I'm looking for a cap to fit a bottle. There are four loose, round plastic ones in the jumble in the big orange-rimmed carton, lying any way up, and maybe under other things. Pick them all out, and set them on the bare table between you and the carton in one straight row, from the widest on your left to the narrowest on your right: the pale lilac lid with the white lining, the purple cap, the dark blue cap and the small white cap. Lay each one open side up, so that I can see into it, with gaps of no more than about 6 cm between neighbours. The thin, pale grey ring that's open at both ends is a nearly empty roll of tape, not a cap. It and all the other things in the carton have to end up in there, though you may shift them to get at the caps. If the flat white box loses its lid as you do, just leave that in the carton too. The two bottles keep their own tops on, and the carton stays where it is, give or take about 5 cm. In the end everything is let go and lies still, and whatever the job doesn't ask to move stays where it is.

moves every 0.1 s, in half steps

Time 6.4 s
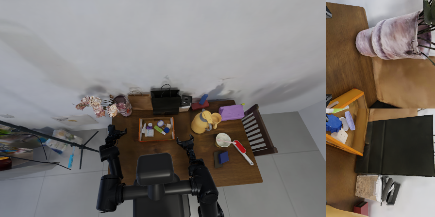C565 R540787325477530593597501524107e563738196 L403784343516556581598500481107e424751220

R479502514492500495473 L518502480496508502500
R456506528483502491473 L539504461494514502500
R439494543481502491479e514526553 L552506448492518503500
R433494545481502489495e522532568 L556508443490520503500e451482444
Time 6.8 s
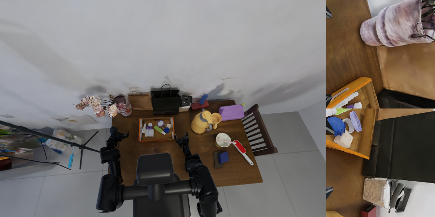C565 R533790329482545588598498521080e562742202 L411784336523559577596500471107e422750215

R432490548483496487500 L554506444490522505500e439478445
R430492548481498489500 L552508442491522507500
R436490549481500489500 L557508441490522503500
R432488552481500489500e476530606 L557508441490522503500
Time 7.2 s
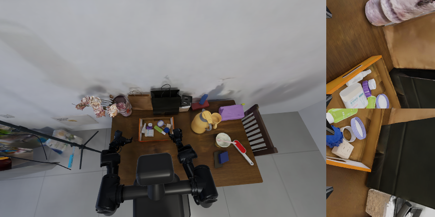C565 R520792336487560579597493522080e558748217 L421785325532565569590501457107e414746206

R434488553483502489500e473524615 L554508444490520505500e463476465
R436490555483500487500 L556508443490520505500e463476467
R432492550481500489500 L555506441490522505500
R430492550481500489500 L550506450492518503500
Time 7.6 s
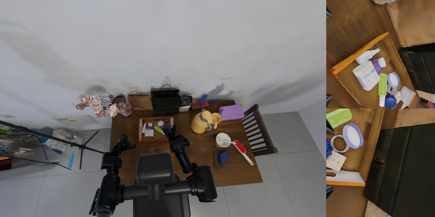C565 R510793344493571570597488522080e549751236 L430786315538569561585501447107e409743200

R432494552479502490500e454486624 L539506459494514502500
R432494550479502490500e479474634 L535504465494514500500
R446492556483500487500 L522502478496508500500
R454494550483500487500 L507502491
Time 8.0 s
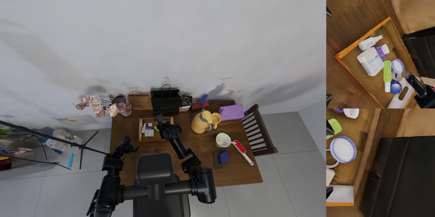C565 R496794352501583556596484523080e542746262 L437786309542572555580500440107e407741198

R457494542485500489500
R465492537489500491500
R478494526494500494500
R484496521496500494500
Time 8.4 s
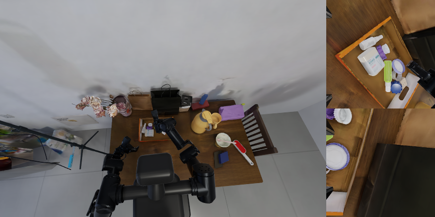C565 R490793357504587550595481524080e540739276 L437787308542572555580500440107e407741198

R483500515494502494500
R485498515496500496500
R487496515498500496500
R487498511496500496500
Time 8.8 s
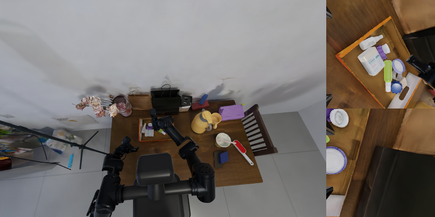C565 R486794359507589545595480524080e538734283 L437787308542572555580500440107e407741197

R489498511
R489498513496500496500
R491500509e498472530
R499496510
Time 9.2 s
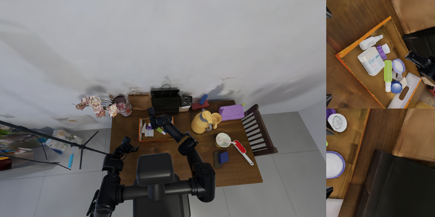C565 R483794360508590543595480525080e537729288 L437787308542572555580500440107e407741197

R505498508
R504500504
hold
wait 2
R508520501508506497500
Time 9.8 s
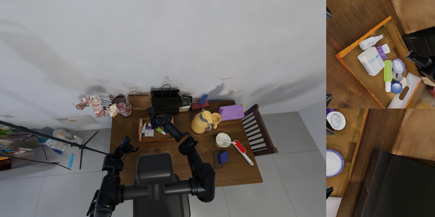C565 R484793361509590543594479525080e537729289 L437787308542572555580500440107e407741197

R512538503516510495500
R515564493517510493500
R515568493517508493500
R513554489510504495500e509508491
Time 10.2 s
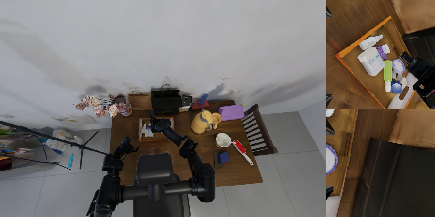C565 R487804362516582554595472514080e538733284 L437787308542572555580500440107e407741197

R511546491e510498503
R518536503
R514530503
R510526501
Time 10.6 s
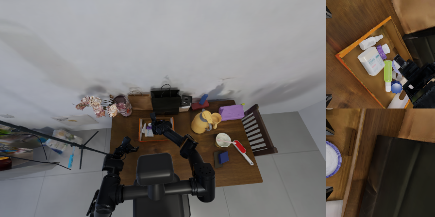C565 R489810362517582555595471514080e539733284 L437787308542572555580500440107e407741197

R504516500
R500512498
R500512500e501490510
R502516500e501490512
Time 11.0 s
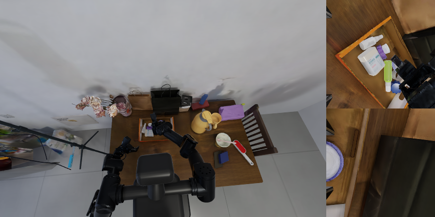C565 R490814362516582555595472514080e539733285 L437787308542572555580500440107e407741197

R508510505
R506510504
R504512502
R502510500
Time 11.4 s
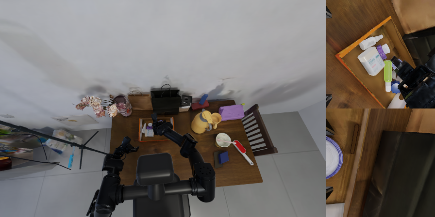C565 R492816362517582555595471513080e539732285 L437787308542572555580500440107e407741197

R498504498
R496500498
R496500498
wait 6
R500500500500500500494
R500500500500500500494
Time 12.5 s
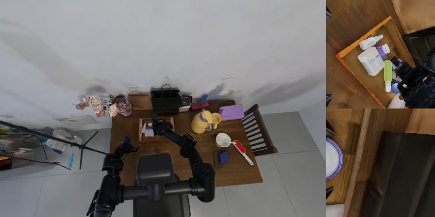C565 R491817362517582555595471514077e538732285 L437787308542572555580500440107e407741197

R500500500500500500487
R500500500500500500487
R500500500500500500487
R500500500500500500487
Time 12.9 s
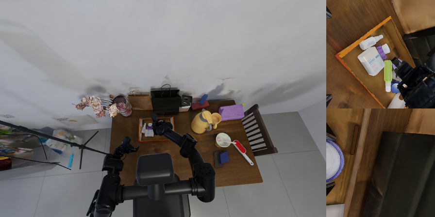C565 R491817362517582555595471514066e538732285 L437787308542572555580500440107e407741197

R500500500500500500487
R500500500500500500494
R500500500500500500494
R498492500500500500494
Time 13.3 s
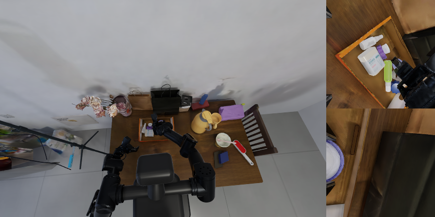C565 R491817362517582555595471514066e538732285 L437787308542572555580500440107e407741197

R494482500500500500504
R488460499
R486442499
R478422502
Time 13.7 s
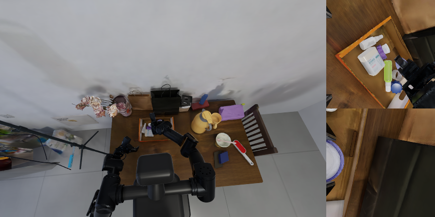C565 R489810361517582555595471514066e540732286 L437787308542572555580500440107e407741197

R476414502
R478422502
R484438503e508482519
R494468502e507484517
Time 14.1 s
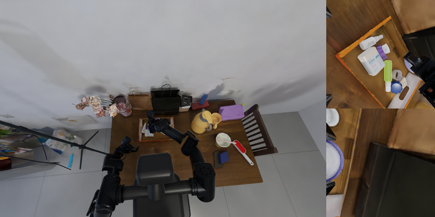C565 R484795360516582554595472514066e541730288 L437787308542572555580500440107e407741197

R503484508
R504496504
hold
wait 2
R490502479500492504500
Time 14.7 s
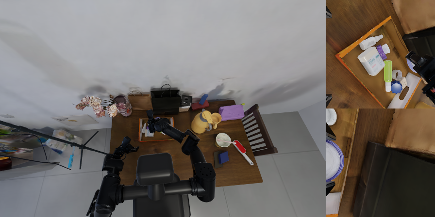C565 R484793361516582556595472514066e543729289 L437787308542572555580500440107e407741197

R478502456503484508500
R473510434501478510500
R472512428501476512500
R474510432501478510500
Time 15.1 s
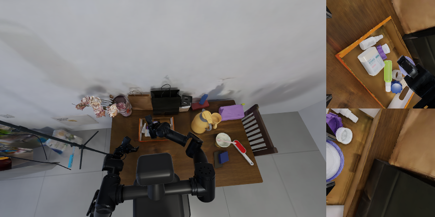C565 R478794350501581558594479528066e550734284 L437787308542572555580500440107e407741197

R474510432501478510500
R470510430503476512500
R475510434503478512500
R474510430501478510500
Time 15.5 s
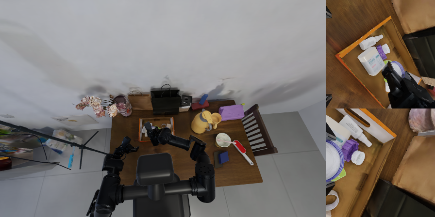C565 R472795337485580559589485542066e557737280 L437787308542572555580500440107e407741197

R472508430501478512500
R472508432501478512500
R474508432501478510500
R472506430503476510500
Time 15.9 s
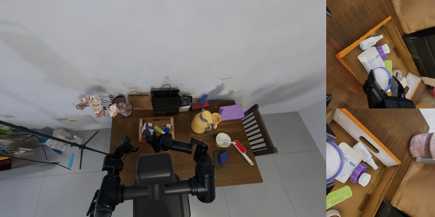C565 R466795324469577556582492556066e562738276 L437787308542572555580500440107e407741198

R473506434503478512500
R474508432501478512500 L509504517496496500460
R474508430501478510500 L519510535490492499460
R474508432501478510500 L526506546492492499460
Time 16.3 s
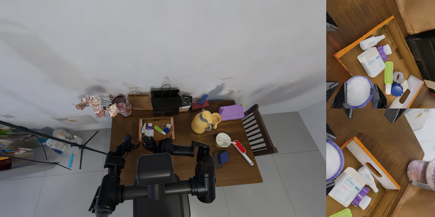C565 R461796312456573553574496567066e565739273 L438788310540575553582497442079e408743202

R475508436501480510500 L531508556490488499471
R477510440501480510500 L537512563486486499484
R475510438501480510500 L542508571486486497492
R485508457500486506500 L530502554492490499500
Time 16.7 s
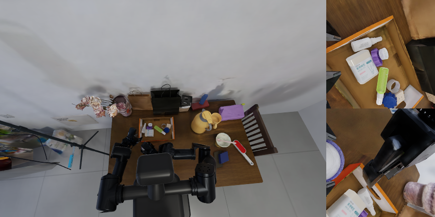C565 R455797301444568546564500577066e568739271 L444792321535580549587492451051e414749219

R489518469500492504500 L528504552492490499500
R490528477500492504500 L533514558486486499500
R492540471500492504500 L540510569484486497500
R494526480 L530502550490492497500
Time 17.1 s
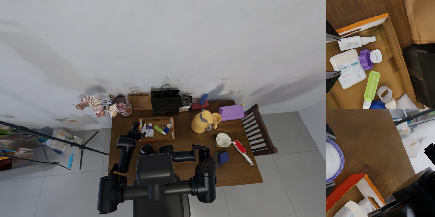C565 R453802295438566543559502581066e568741269 L450795332531584544591487461050e424750237

R497536486 L526504550492490499500
R498544496 L528514554486486501500
R502550496 L537508559486488499500
R500542494 L530502552490490499500
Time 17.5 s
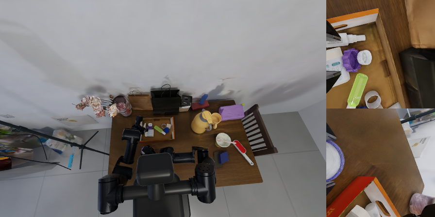C565 R453809295438566543559502581066e566742267 L455797341528588539594484469050e432749249

R498532494 L523504540492490499500
R498526496 L519504531492492499500
R500522498 L508502525492494499500
R500518496e495508484 L508500521492494499500
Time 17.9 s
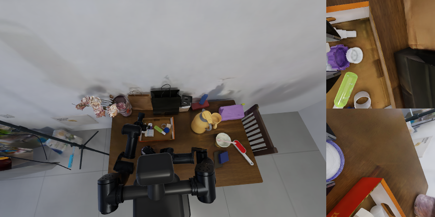C565 R453815295438566543559502581066e565743266 L459799348527589536595482475050e434745257

R498514496e495508486 L505498518494494500500
R498512496 L505498516494496500500
R500510498 L505498512e482486526
R498510498 L503496508e479490516
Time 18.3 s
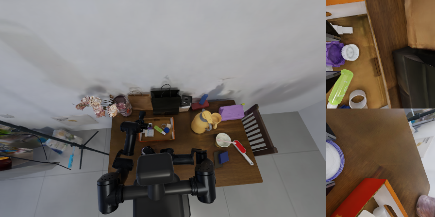C565 R453817294438566543559502581066e564744264 L461799350526590534595481477050e432743262

R498514498 L491498507
R498512498
R500506496498498500514
R498502496498498500514
